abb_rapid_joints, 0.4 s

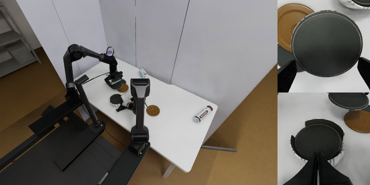R joints 35 118 -25 -41 -61 -4, 184 11 48, 13 86 -49, 99 -15 0, 0. L joints -27 104 -66 9 56 72, 299 176 83, 0 10 -99, -97 26 3, 98. Camera -265 -489 890, 54 39 -74, 59 -81 0
T_ROB_R: MoveAbsJ [35.3,117.6,-24.8,-40.6,-60.6,-3.7], vmax, fine, tool0;
T_ROB_R: g_MoveTo 0.0;
T_ROB_L: MoveAbsJ [-27.3,104.2,-65.5,8.7,55.8,71.8], vmax, fine, tool0;
T_ROB_L: g_MoveTo 97.7;

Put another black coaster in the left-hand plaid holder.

T_ROB_L: MoveAbsJ [-39.3,101.9,-59.8,14.6,53.1,71.0], vmax, fine, tool0;
T_ROB_L: g_MoveTo 80.5;
